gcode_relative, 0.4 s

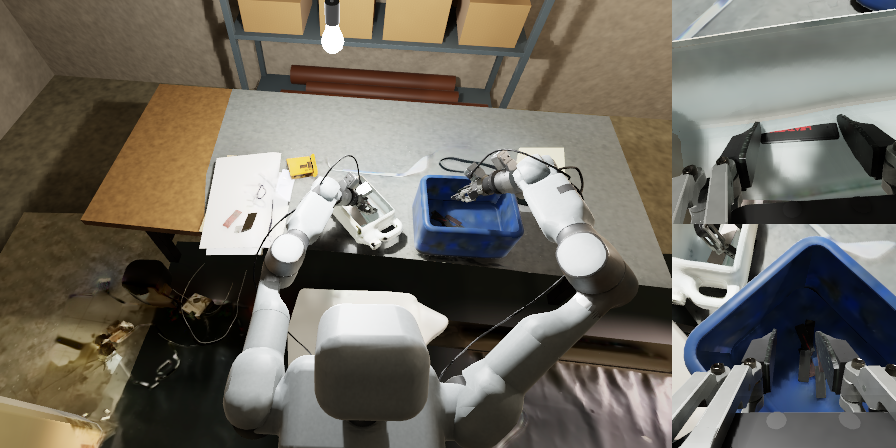R 662 -322 241, 39 38 -84, 70 -71 0, 35. L 778 -64 16, 36 -55 -76, -84 -54 0, 62. Camera -115 38 1240, 55 2 -84, 3 -100 -1

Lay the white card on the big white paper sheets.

T1 G91 G1 X0.0 Y0.0 Z0.0 A0.0 B0.0 C0.0 S35.4
T2 G91 G1 X-9.5 Y3.9 Z11.5 A1.2 B0.8 C-0.7 S42.1
